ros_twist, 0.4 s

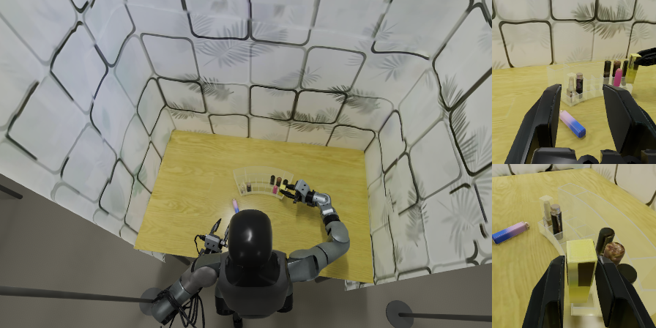R 339 -127 107, 43 86 -28, 89 -45 -2, 22. L 175 108 158, 92 -38 4, -38 -92 -1, 34. Camera -109 9 1177, 47 2 -88, 1 -100 -2

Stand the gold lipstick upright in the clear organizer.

right_twist: {linear: {x: 0.000, y: 0.000, z: -0.001}, angular: {x: 0.01, y: 0.01, z: 0.01}}
right_gripper: {position: 0.016}
left_twist: {linear: {x: 0.000, y: 0.000, z: 0.001}, angular: {x: 0.00, y: 0.00, z: 0.00}}
left_gripper: {position: 0.035}
